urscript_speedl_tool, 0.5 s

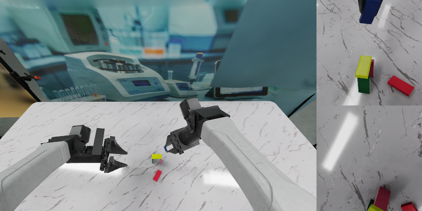R 31 488 232, -27 95 18, 38 27 -89, 16. L -143 536 207, 91 39 15, 15 1 -99, 46. Camera 619, -1 72 69, 100 1 0

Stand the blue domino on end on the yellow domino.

speedl(in_tool([-0.034, -0.024, 0.013, -0.18, -0.19, 0.51]), a=5) # right
rq_move(254) # right
speedl(in_tool([0.000, 0.000, 0.000, 0.00, 0.00, 0.00]), a=5) # left
rq_move(96) # left
